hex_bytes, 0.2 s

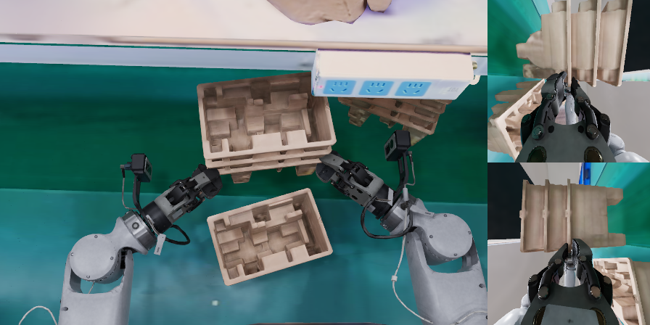R 149 804 298, -77 1 64, 0 100 -1, 7. L -58 803 268, 77 0 64, 0 -100 0, 7. Camera 1034, 0 94 34, 100 0 0

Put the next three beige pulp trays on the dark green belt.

8AA89E8C280E84B7FDFFF8FD7588A680A7E07F6FFF
